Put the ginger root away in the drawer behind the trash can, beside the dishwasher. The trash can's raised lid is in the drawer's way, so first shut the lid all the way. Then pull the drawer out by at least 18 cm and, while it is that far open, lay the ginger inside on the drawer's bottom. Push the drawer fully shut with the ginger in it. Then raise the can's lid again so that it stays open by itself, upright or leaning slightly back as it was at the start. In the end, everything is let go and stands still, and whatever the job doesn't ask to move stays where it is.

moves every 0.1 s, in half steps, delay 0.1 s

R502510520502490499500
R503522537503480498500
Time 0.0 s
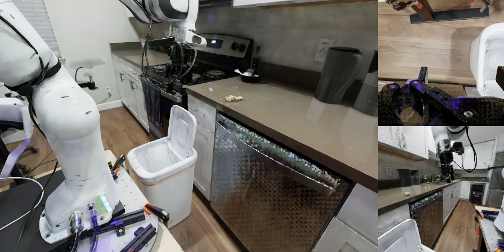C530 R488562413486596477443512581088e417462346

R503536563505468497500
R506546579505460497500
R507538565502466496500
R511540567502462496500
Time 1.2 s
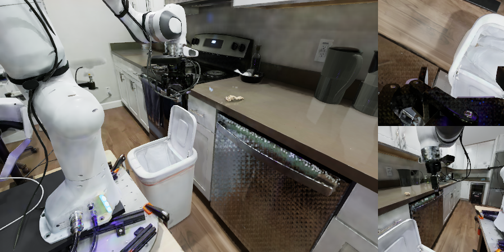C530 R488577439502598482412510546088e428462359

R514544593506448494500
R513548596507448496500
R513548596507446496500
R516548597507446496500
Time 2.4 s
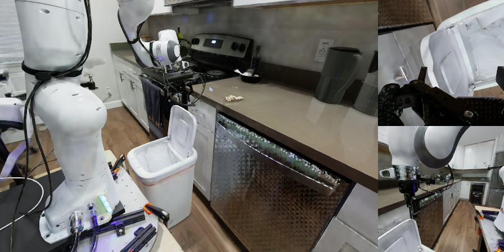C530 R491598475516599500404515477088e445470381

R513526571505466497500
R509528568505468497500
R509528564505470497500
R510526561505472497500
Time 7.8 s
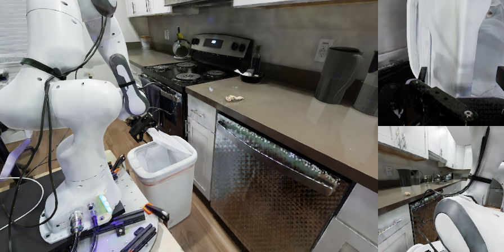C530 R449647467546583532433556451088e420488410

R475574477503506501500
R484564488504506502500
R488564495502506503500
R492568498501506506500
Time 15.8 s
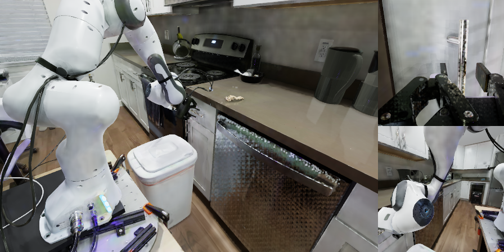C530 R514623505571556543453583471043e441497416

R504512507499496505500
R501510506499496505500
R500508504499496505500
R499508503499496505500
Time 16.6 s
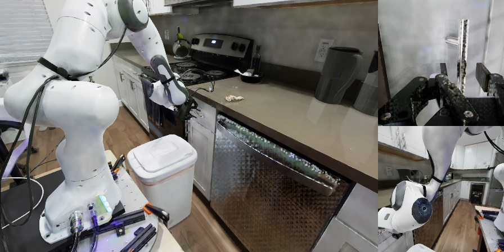C530 R515625506569557544451582470043e443498416

hold
hold
hold
hold
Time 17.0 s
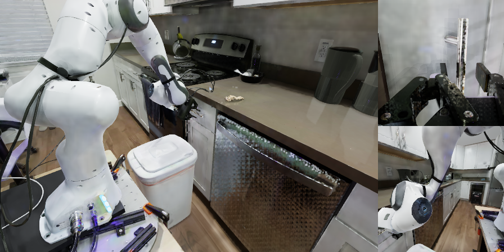C530 R515625506569558544451582469043e443498416

hold
R500498500499500498460
R500498500500500500460
R500498500500500500460
R499498498500500500469
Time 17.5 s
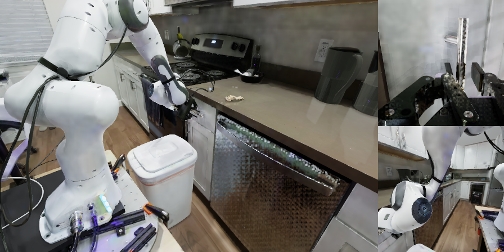C530 R515625506569558544451582469026e443498416

R499498498500500500478
R498500497500500500487
R498502497500500500488
R498502497500500500488
R498502497
R498502497
R498502497
R498502497
R479502484
R462502473
R437502458
R412502442
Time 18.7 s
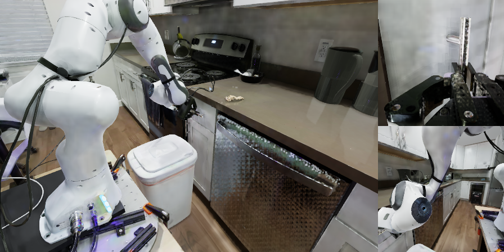C530 R514625506569557544452582469012e443498416

R400502433
R387502426
R382502422
R385502423
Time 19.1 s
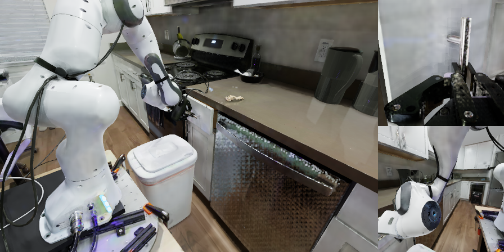C530 R506625501570557544453582469012e439494414

R382502422
R382502422
R386502425
R385500423
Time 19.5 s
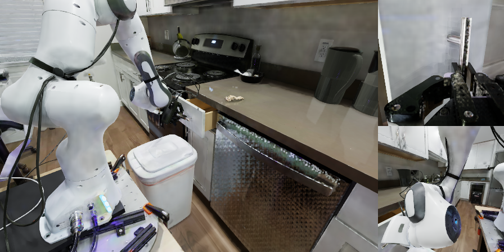C530 R494625493570557544453582469012e435488410

R383500424
R388500425
R389500427
R397500432
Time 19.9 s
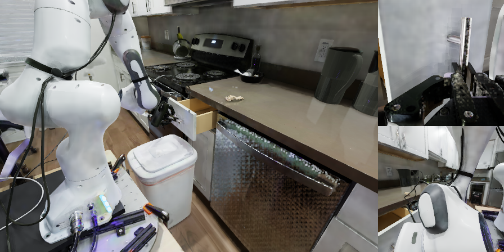C530 R482625486570557544453582468012e431484406

R406500436
R417500444
R432500454
R441500460
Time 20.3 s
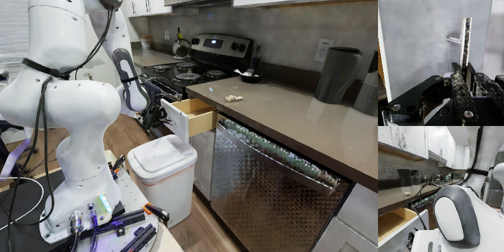C530 R472625480570557544453582468012e427482404

R447500463
R451500466
R453500467
R453500467
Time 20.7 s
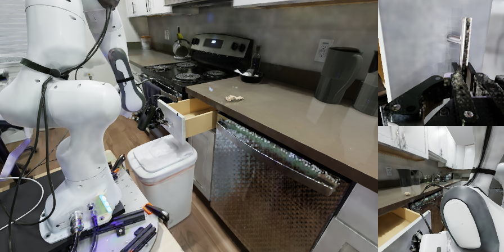C530 R469625477570557544453582468012e426481402

R453500467
R453500467
R458500471
R464500472
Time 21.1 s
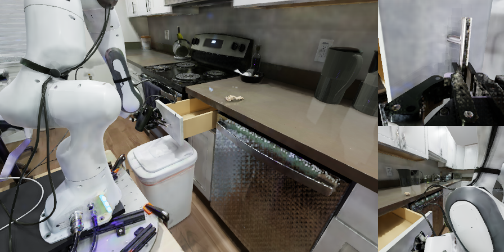C530 R466625476570557544453582468012e425480402

R468500477
R471500477
R472500479
R472500479
R472500479
R472500479
R472500479
R462492473502502503540
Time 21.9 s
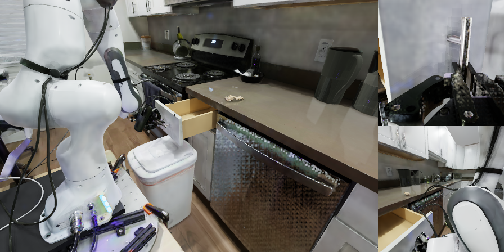C530 R465625475569557544453582468012e425480401

R451482466502502503540
R448456449499498505540
R458428434494494506540
R496394420484484509540
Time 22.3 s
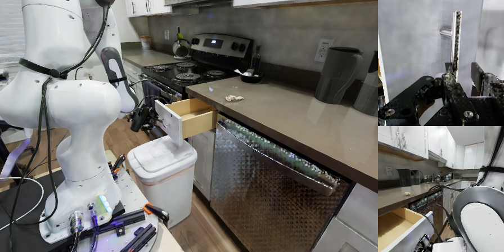C530 R460624474568558545452581467034e425478398

R532368410476476511539
R542388423483482510531
R562388428481478511522
R568394429477474513514
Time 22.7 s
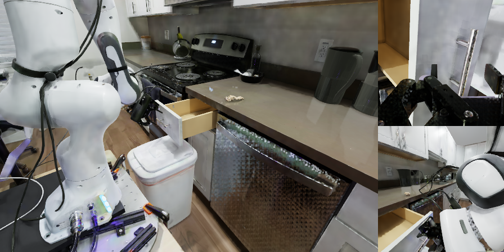C530 R462611467560566545452575454068e429468382

R583404444471468514506
R597408456472466516500
R597424472476470514500
R590442488479474512500
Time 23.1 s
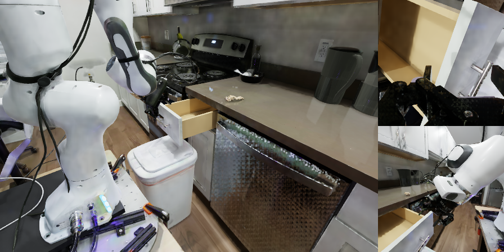C530 R475598461548576543456563436078e434463366

R574460504483478510500
R562476511484480509500
R553486511484482509500
R550494511486484508500
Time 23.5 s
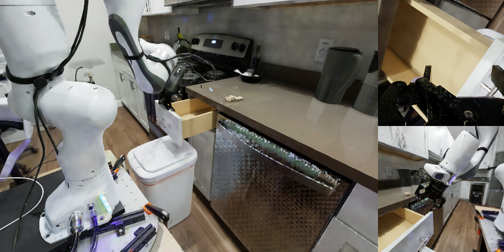C530 R488591461540582541462555426078e437463362

R546498508486486508500
R544500505488488507500
R539502501488488507500
R534504499489488509500
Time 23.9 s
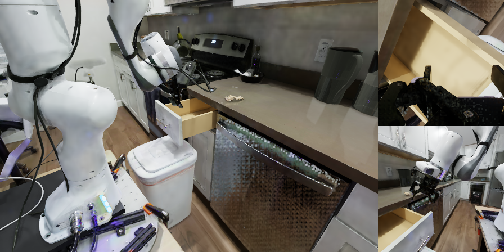C530 R497588465535586538466549420078e438463363

R534504499487486510500
R537504500484486509500
R550500504480484509500
R562496508476482511500
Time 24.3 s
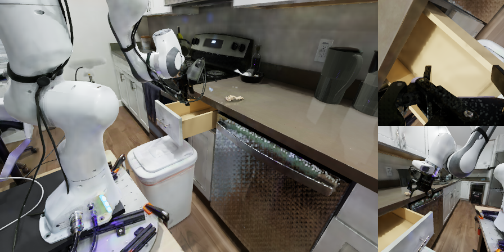C530 R504586466530588537470545416078e439464366

R573492516475478512500
R580490519474476515500
R582492522474476515500
R557500516479484512500
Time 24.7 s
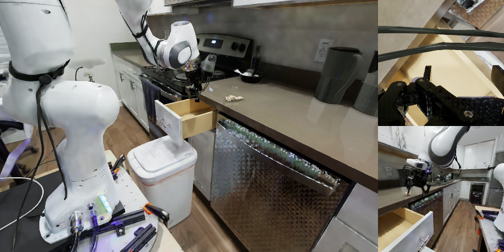C530 R516583468523592531479535409078e439465371

R560500516479486512500
R561502518478484515500
R572496521475480517500
R558498517481486515500
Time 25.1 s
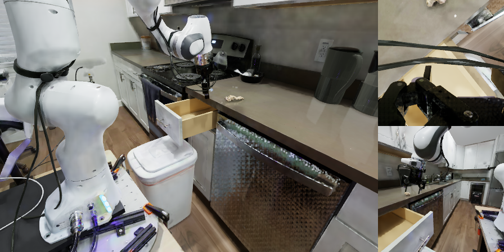C530 R527581471518596524487526404078e442468378

R561498523481484515500
R561498525479482516500
R570496529478480517500
R554498527484486516500
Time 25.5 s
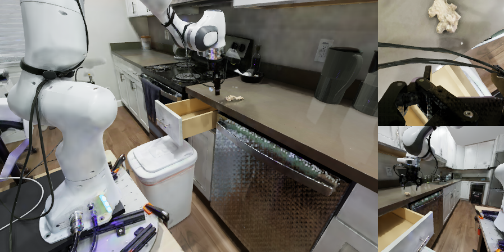C530 R538578472512598516495516401078e447473386

R553500528484486516500
R544502525484486516500
R543500526486488515500
R539498524487490514500
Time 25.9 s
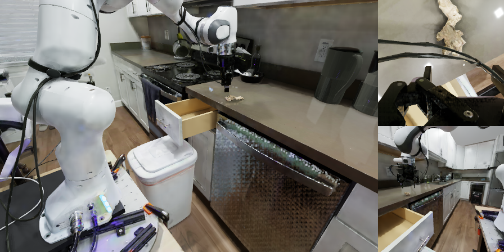C530 R548576475508599508503508400078e453480394

R531500522490492515500
R517502518492494514500
R512502516494494513500
R506502515495496512500
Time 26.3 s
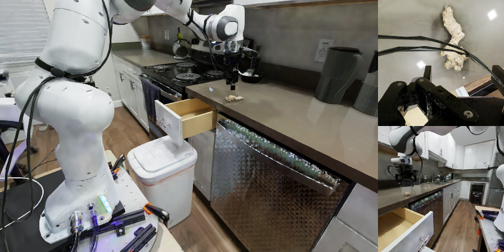C530 R555575477506600503508503400078e459487399

R502502512495496512500
R501502511495496512500
R503502510495496512500
R503500510495498512500
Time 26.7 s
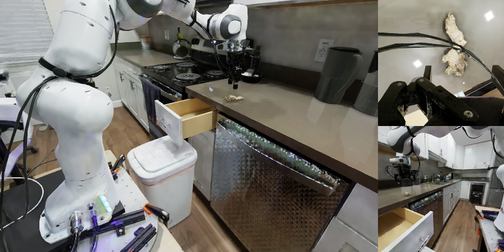C530 R557575478505600501510501401078e462490401

R498502508498498513500e533528502
R492504507498500513500e527520499
R489504501499500510500
R489502497496502509500
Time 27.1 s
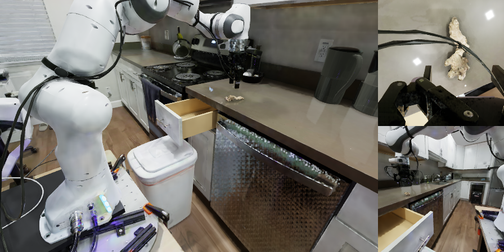C530 R559575479503600501512501401078e465493402

R486502496495502507500
R483502498495500507500
R487504498496502505500
R492504498
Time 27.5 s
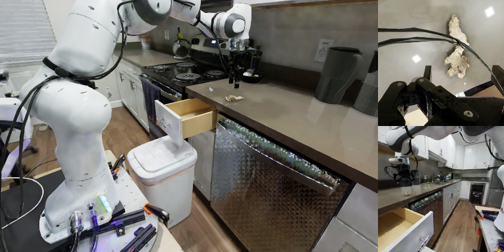C530 R558575479501600500512500401078e466494401

R496502498
hold
hold
hold
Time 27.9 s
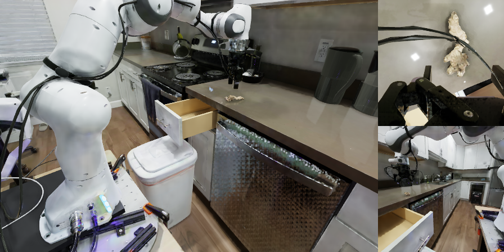C530 R557575479500600499512499401078e467494402

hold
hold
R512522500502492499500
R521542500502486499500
